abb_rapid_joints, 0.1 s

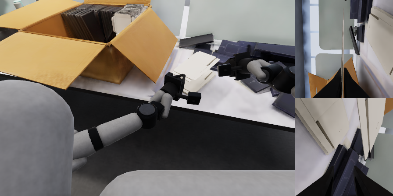R joints -3 60 2 -119 -32 -2 -39, 617 -282 98, 79 25 -56, 53 17 83, 28. L joints -19 33 -57 -116 -61 24 2, 536 -75 109, 81 -59 1, 0 -1 -100, 2. Torso joints 480. Base. Camera 65 61 471, 70 1 -72, 0 -100 -1
T_ROB_R: MoveAbsJ [-3.1,59.6,1.9,-118.8,-31.7,-1.8,-39.2], vmax, fine, tool0;
T_ROB_R: g_MoveTo 28.3;
T_ROB_L: MoveAbsJ [-19.4,32.8,-57.2,-115.7,-61.4,23.9,2.3], vmax, fine, tool0;
T_ROB_L: g_MoveTo 2.1;
Set_torso [480.0];
Set_base [0.0,0.0,0.0];

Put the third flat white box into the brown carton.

T_ROB_R: g_MoveTo 28.9;
T_ROB_L: MoveAbsJ [-22.3,36.8,-53.6,-121.7,-57.8,24.2,-1.1], vmax, fine, tool0;
T_ROB_L: g_MoveTo 0.0;
